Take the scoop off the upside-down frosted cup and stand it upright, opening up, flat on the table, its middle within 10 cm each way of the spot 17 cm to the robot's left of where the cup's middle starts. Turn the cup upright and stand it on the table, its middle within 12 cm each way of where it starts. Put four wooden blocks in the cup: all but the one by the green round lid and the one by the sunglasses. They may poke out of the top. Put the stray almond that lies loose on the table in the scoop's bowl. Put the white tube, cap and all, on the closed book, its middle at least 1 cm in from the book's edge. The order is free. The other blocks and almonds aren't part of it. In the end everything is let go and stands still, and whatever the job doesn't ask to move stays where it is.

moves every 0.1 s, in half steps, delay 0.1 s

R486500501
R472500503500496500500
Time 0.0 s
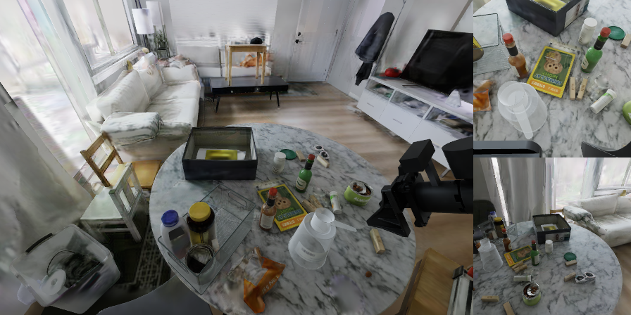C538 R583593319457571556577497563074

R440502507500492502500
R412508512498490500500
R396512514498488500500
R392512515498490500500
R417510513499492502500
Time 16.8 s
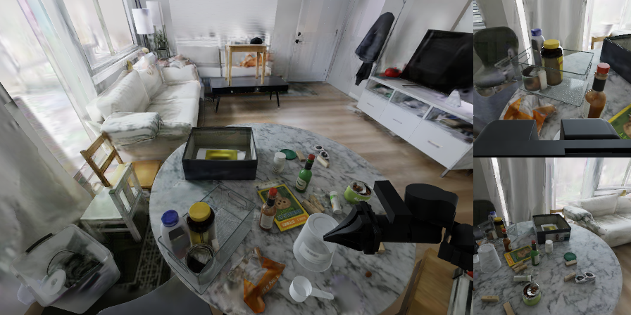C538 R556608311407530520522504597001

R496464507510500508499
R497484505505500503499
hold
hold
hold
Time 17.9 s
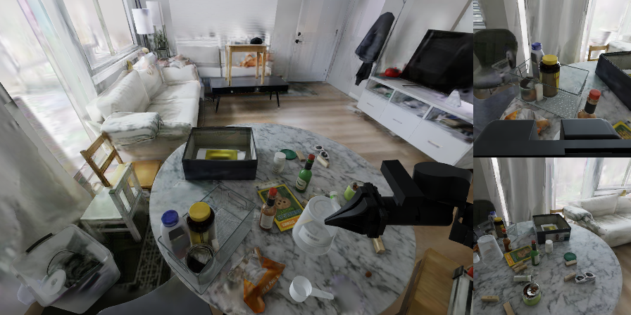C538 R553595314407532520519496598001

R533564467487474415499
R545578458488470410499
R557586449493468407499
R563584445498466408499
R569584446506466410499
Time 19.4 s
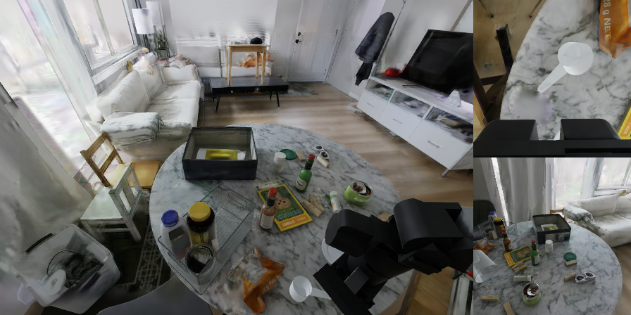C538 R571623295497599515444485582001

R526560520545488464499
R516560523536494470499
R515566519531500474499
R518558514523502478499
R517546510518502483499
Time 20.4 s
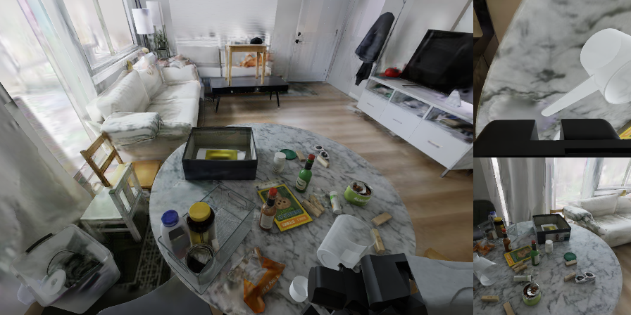C538 R573638298513591539435478573001

R522514499505500486521
R522514499505500486518
R522516499503500487500
R520516497501500487500
R516512496500500492500
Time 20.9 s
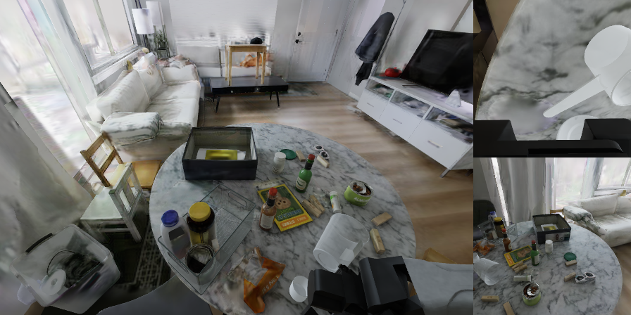C538 R575640298516590541434479572022

R510504498
R500494494
R491488490
R479476481499506502500
R467464475498512507500
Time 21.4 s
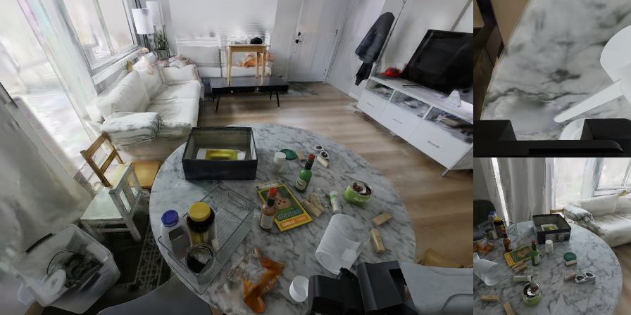C538 R576640297519589542434480572022

R467446473497536519500
R477434473493556529500
R511428479487588540500
R541426482481610546500
R581426492478630551509
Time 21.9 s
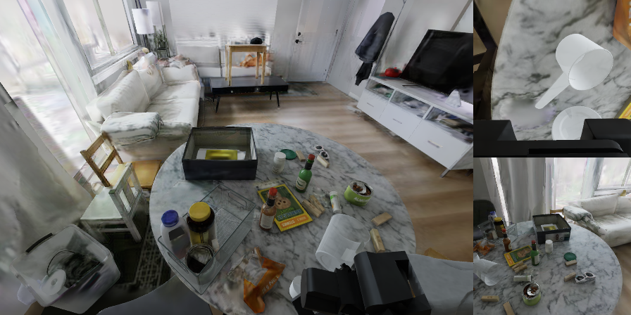C538 R571630294516592535466472590022

R600416498476640553509
R605424507479642555509
R606442511476642551500
R605470525470640547500
R600486537466638544500
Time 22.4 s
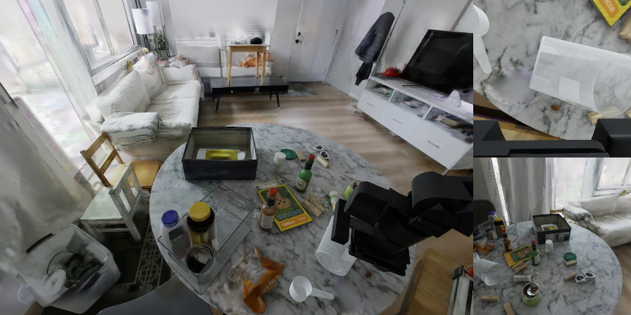C538 R591617301509598517551481584033

R590492548466634544500
R581492554468632545500
R553502557467630543500
R531512565465630542500
R494530567457628535500
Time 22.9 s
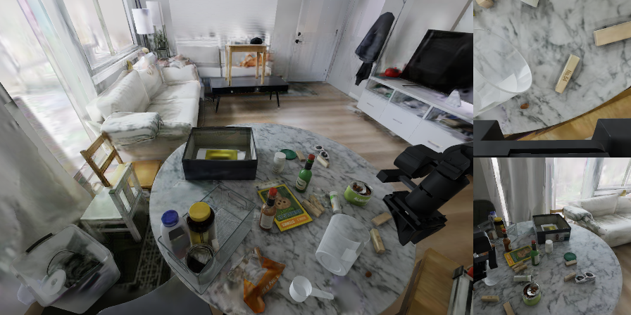C538 R615618316494600496599507508033

R469538567452628531500
R455540552450618523500
R455538542449610517500
R462522528458586513500
R472514521467568508500
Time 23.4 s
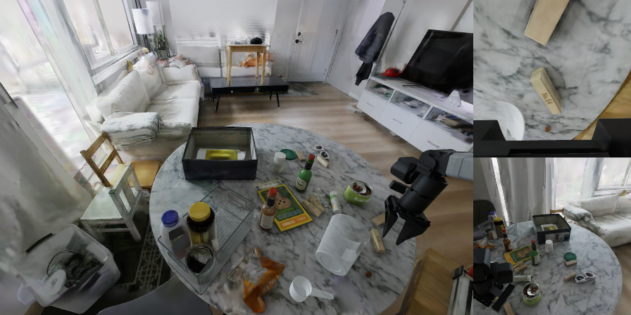C538 R614630323475593474578504437033

R479502516482544509500
R484494512490528509500
R490492509496516509500
R492494510500510508500
R496494509500508508500
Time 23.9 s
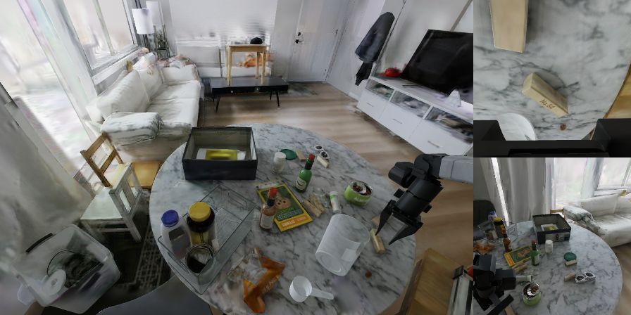C538 R612632325468590471562496422033

R496494507500506508500
R498496507501504506500
R497498505
R497500503
hold
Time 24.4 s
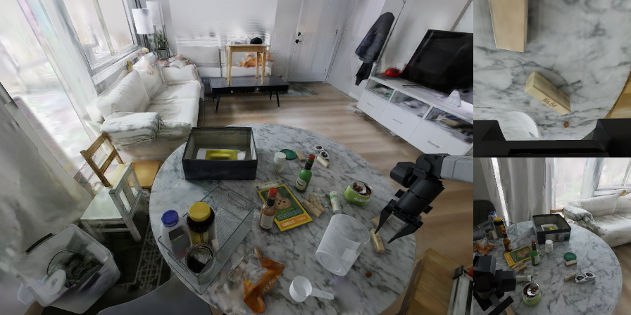C538 R611631326465589472560498420033

hold
hold
hold
R493502506498494500500
R486504512498490500500
R473510515493486506500
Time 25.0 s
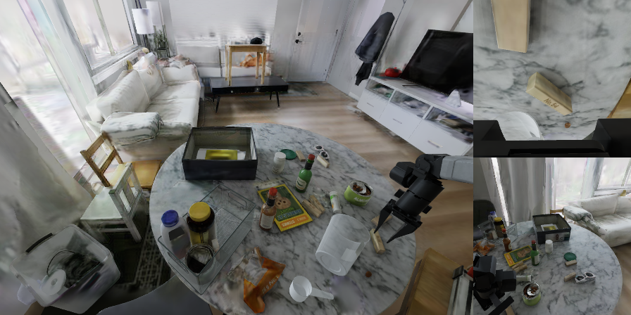C538 R611632326465589471560497420033

R462508514492482510500
R449510494491482515500
R445510479490484517500
R449506469492490516500
R456508466493494512500
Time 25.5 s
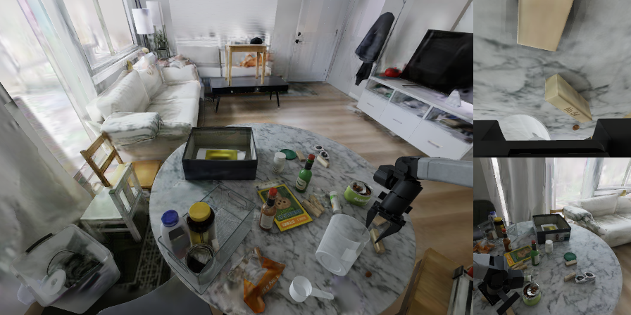C538 R604636327462585463565497424033

R467506473496496509500
R473502484501496506500
R481496497505498503500
R488492501
R492490502
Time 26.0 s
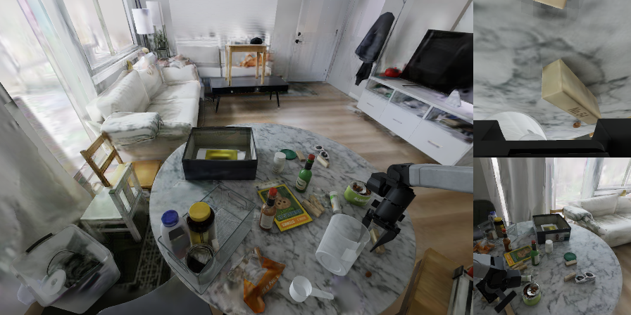C538 R599638322459581459567496426033

R494490501
R494490501504498501467
R494490501504498501467
R494490501504498501480
R496490501
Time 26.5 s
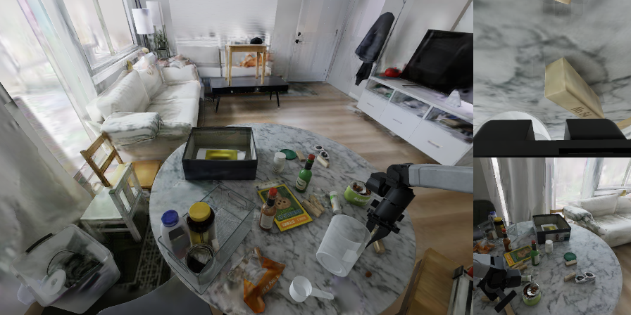C538 R598638322459581459567497426005

R499492502
R500494502
R502490501
R502484501
R502466501
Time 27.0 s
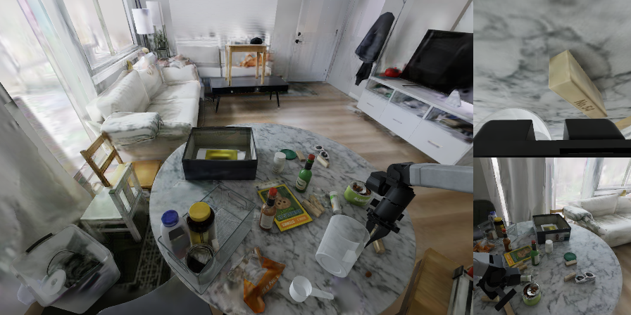C538 R598637322459582460568498426004

R502448501504500499496
R499428504513496495496
R497418503522492490496
R492416502537484483496
R490422502546480476496
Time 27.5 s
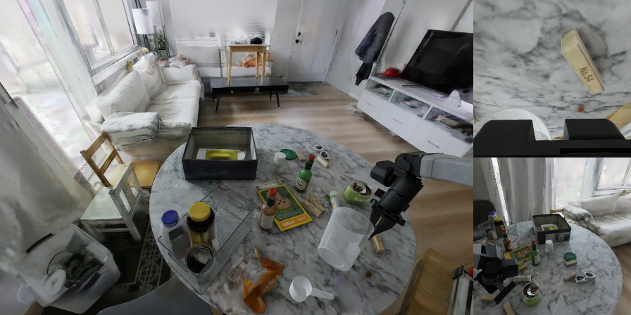C538 R596625324463588469570505429004

R490434502554478470496
R494444508558478469496
R494454510562480466496
R494460518566480467496
R491470521568480468496
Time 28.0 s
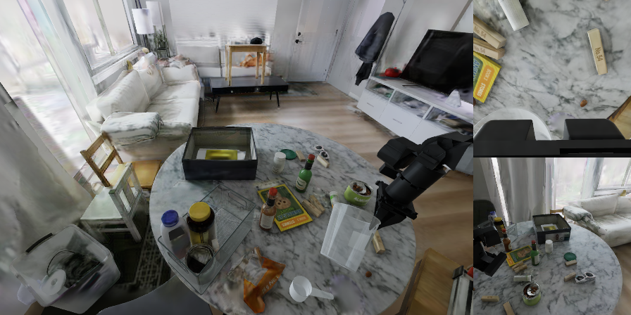C538 R592612322480598496583515446004

R493478520570480468496
R494492518570482466496
R492498518570482466496
R491504521572482468496
R490506525575482469496
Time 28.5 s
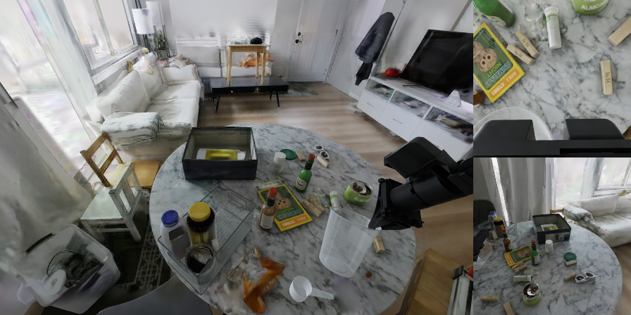C538 R587607319493593536593518470004

R495508528573484471496
R493506531570486474496
R496500534559492481496
R496494534548494486496
R498488533533500494496
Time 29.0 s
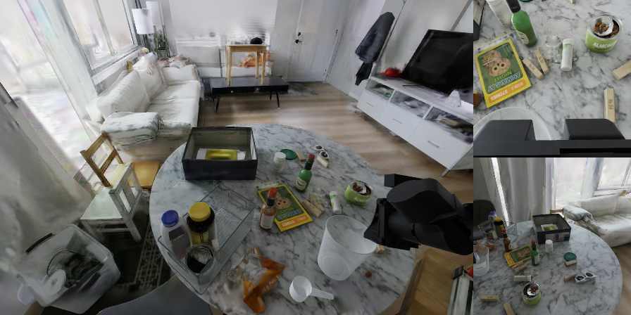C538 R585611317499575566599510490004

R501486529522502497496
R501488522514502499496
R502494516510502498496
R503498512507502496496
R504500509505502497496
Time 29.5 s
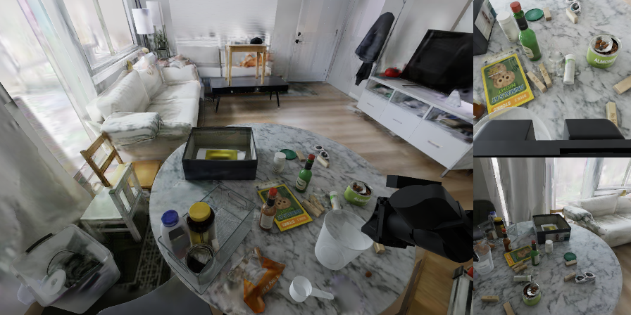C538 R585609320500567574599510491004

R504502507
R503504503
hold
hold
hold
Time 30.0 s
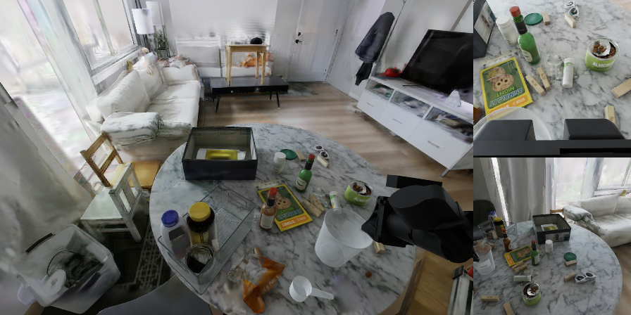C538 R585609321501566575599509491004

hold
R500506500
R500510500
R500520500
R498526500
R498530500
R496530501498500500496
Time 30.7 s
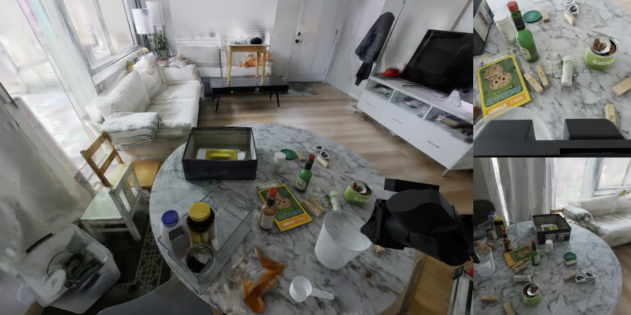C538 R585612321501566575599509491004

R494524501
R492518502
R492514502
R494512501
R496510501
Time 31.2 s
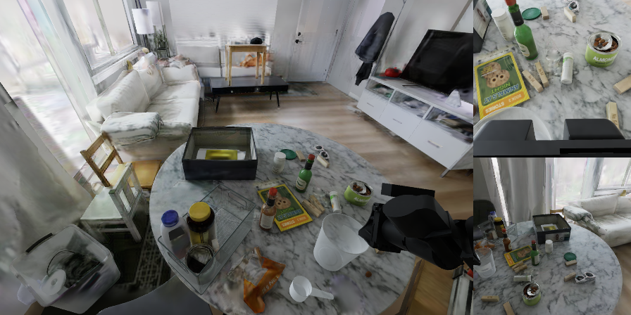C538 R585615321501566575599509491004

R496510501
R498510500498498499528
R498508499498498499528
R500508498498498499524
R501506498
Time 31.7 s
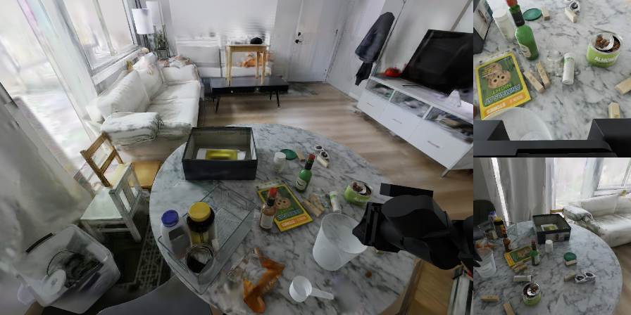C538 R585615321501565576599510491033

R501506496
R501504498
R501504498
R501504498
R501492496
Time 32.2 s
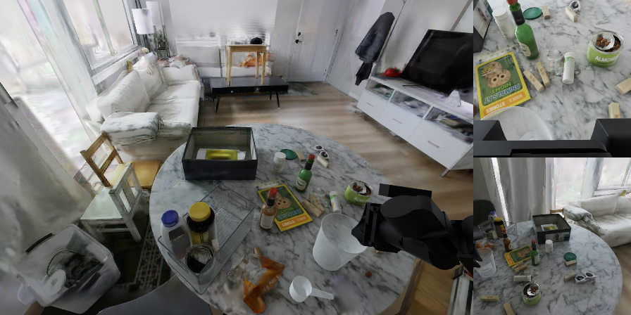C538 R585616321501566575599509491032

R501482498
R501456498
R500430500
R501406506490502502500
R510402506478504503500
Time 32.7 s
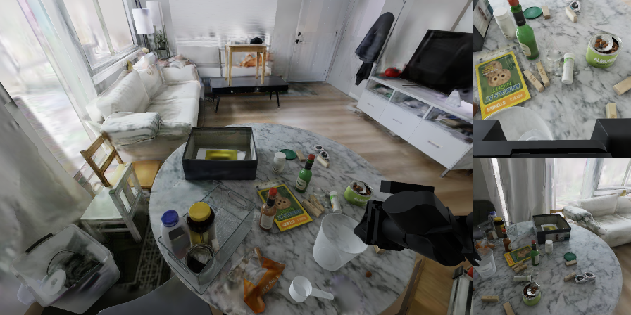C538 R584609321500567574599509492032

R535436508457508500508
R560478508437510497508
R586540507422508495507
R597578502417504496500
R604606503416500500500
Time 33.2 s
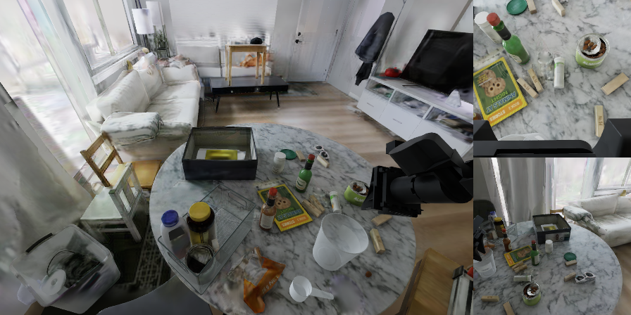C538 R593603330504584555598508480041

R599610510421498505500
R585596518433496511500
R574582525441496513500
R551552522458494513500
R534532520472494511500
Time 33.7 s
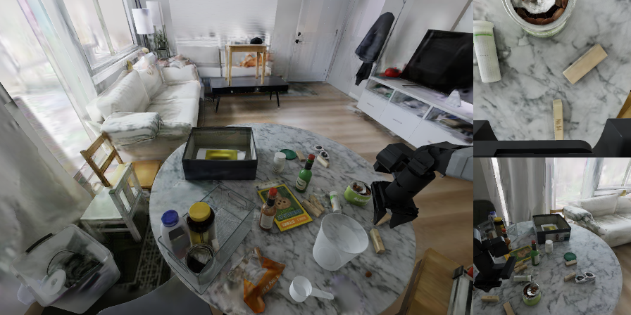C538 R615628335507600506596495472041

R515506509485494508500
R501490504495494505500
R496484501
R497484503
R497486505
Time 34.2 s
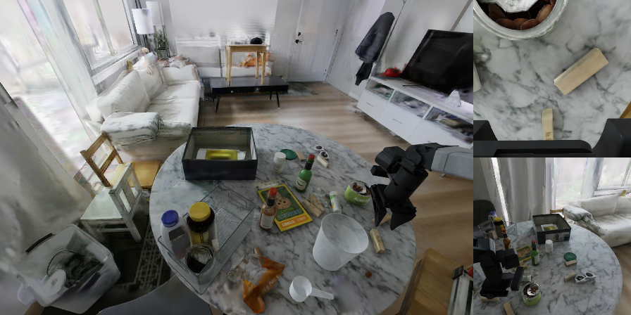C538 R619632336503600496596496474041

R498486507
R498488507
R499492504
R500496500
hold
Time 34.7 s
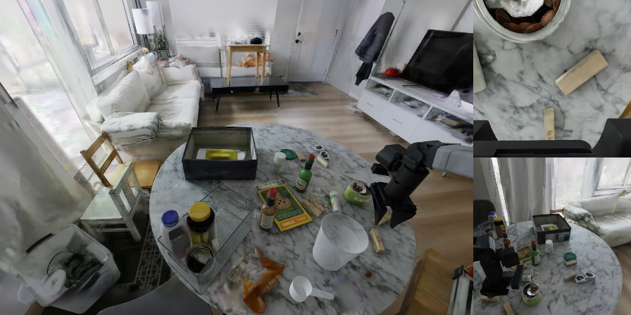C538 R619631336503600497597497474041

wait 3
R499508502
R499520502
R497542505
R495564505
R497578503
R495582505
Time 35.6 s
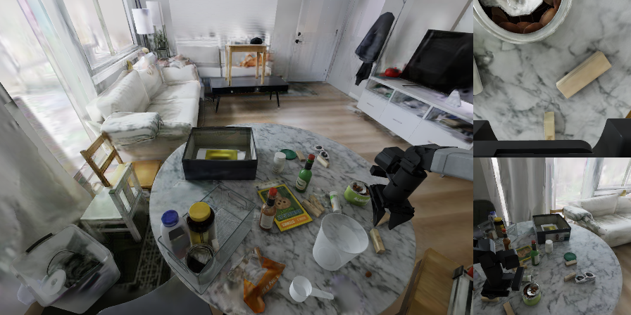C538 R619635336503600497597497474041

R496570507
R496556507
R495536505
R497526503
R498522499
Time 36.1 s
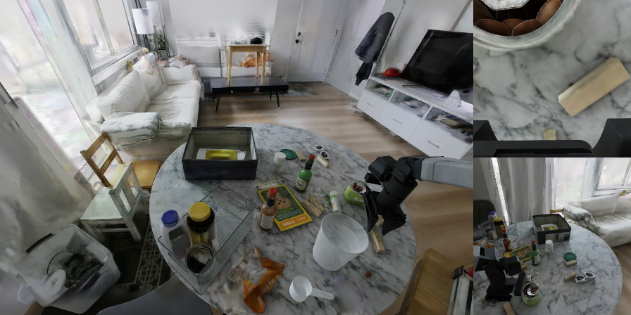C538 R618643337502600498597497474041

R499522494
R498522492498498499466
R498522492496498499466
R498518492496498499478
R499514496498500499494
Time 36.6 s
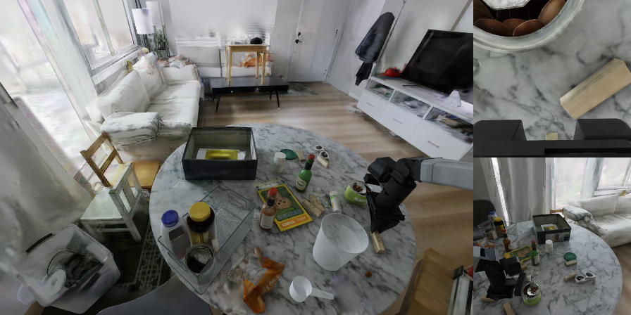C538 R618644338502600498597498474013

R501514496498500499495
R501514496498500499495
R501504496
R501494496
R499470496
R497444497502498500490
R490402494510498500490
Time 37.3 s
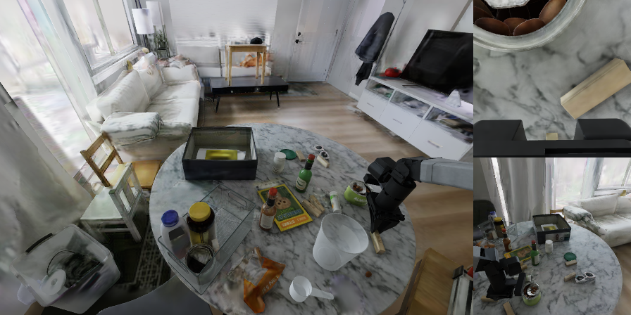C538 R618644337502600498597497475013

R483366498520496499490
R473324499537496501490
R467296498551494500490
R463290491558496500490
R463298484557498498490
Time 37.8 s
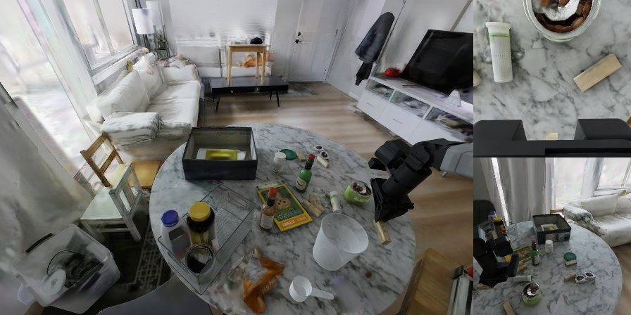C538 R610618337500599517598503482013

R449332476548498494490
R437362470541500492490
R410408461534502487490
R394438454530504486490
R394464456528506487490
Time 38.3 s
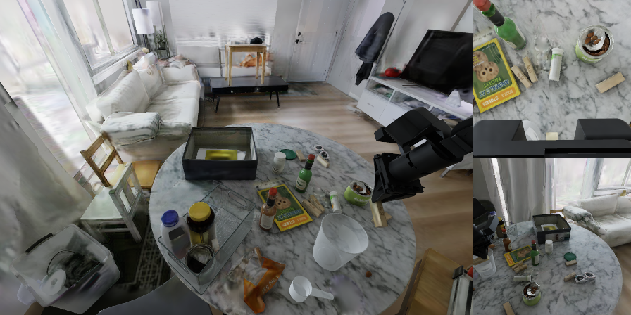C538 R588596331500591542600503494013

R402480469526510489490
R436488485525514492490
R462482495524514496490
R491470506521514501490
R505462513517514504490
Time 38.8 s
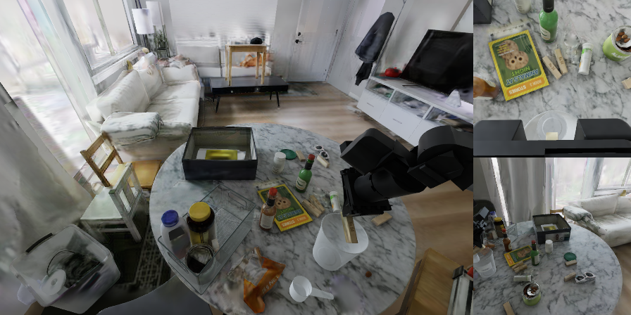C538 R570600323505587549600496498013

R513462517514512505490
R512464516512510505490
R510464514510508506490
R509466512510508506490
R509470510507506504490
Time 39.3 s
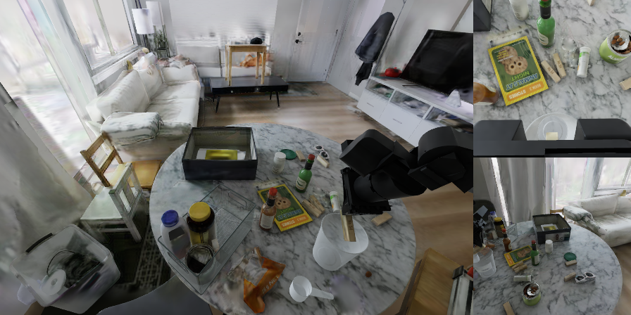C538 R570597325506584553600497494013

R512480505505504503490
R512488499
R510492498
R507492494
R507492494
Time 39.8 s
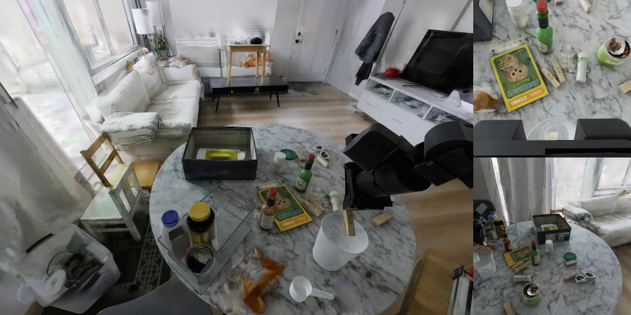C538 R571596326506583555600498492013

R505496495
R503500497
R501506498
R500508498
R500508498
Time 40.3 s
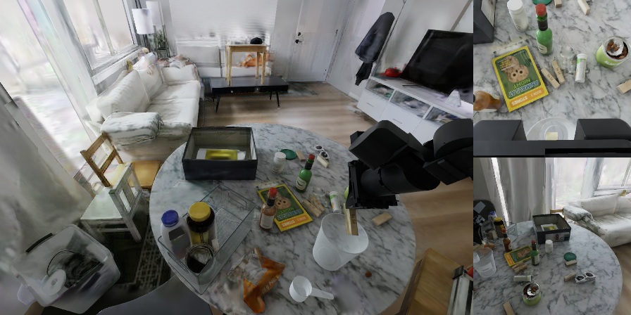C538 R572594326505583555600499492013

R498506500
R498504500
R498504500
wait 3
R498514500
R498524500
R499548502
R495558505
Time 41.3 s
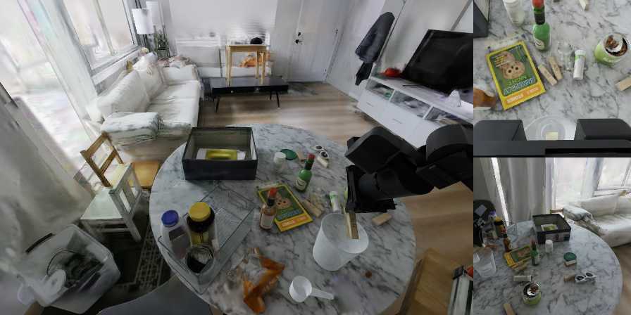C538 R573598325508584553600496492013

R492570508506500507490
R485574514509500510490
R480572517509500512490
R476568520512500514490
R474550521512500516490
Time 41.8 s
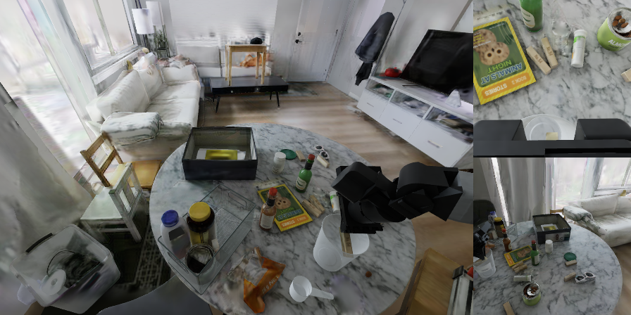C538 R575620323512586550599491492013

R474538521512500516490
R472516521512500516490
R474506521512500514490
R480496517509500512514
R485494514506500509510
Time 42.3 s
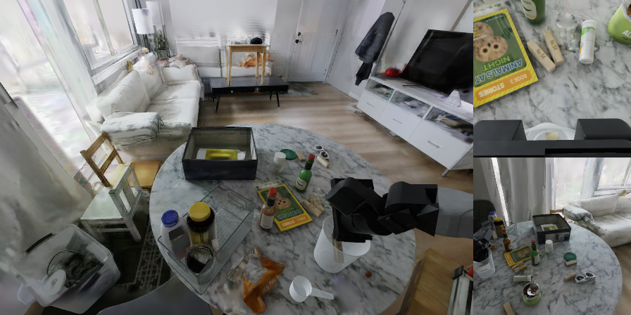C538 R574627324509585553600494492013

R488492509506500507509
R490492509503500505495
R491492506503500505500
R491492506
R491492506
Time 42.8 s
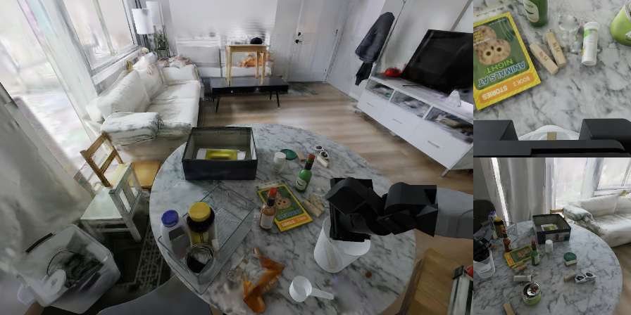C538 R573627325508584554600496492021

R493494504
R496482501
R498470499
R499440494
R498410490
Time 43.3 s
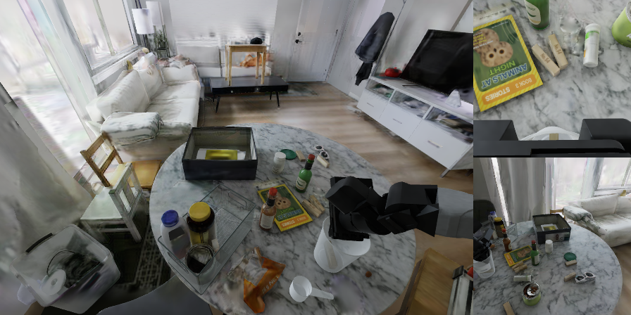C538 R572625325507584554600497492021

R505380488501504504507
R516368484497508505507
R542370487492520510516
R559380489487530514512
R589422502480540517517
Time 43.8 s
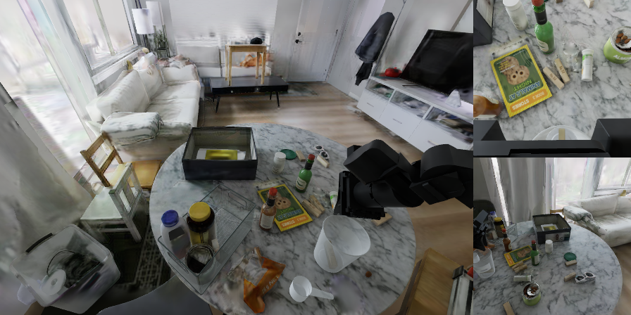C538 R572601328502582558599507486037

R605460509472546519508
R621522515463548517506
R621560521457548517500
R618588528455546517500
R614600529455546519500
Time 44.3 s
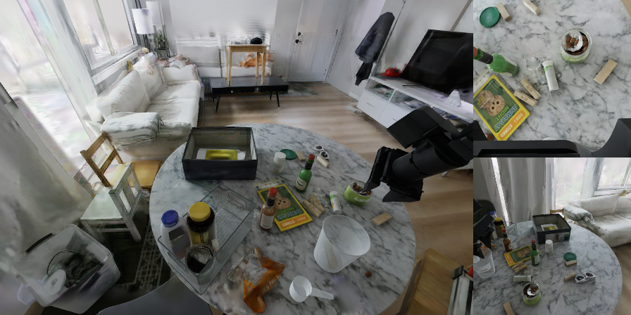C538 R596596337509589544587515452050

R606604537458544521500
R600610547458544523500
R600614553458544523500
R600612553461544524500
R593598551465540523500
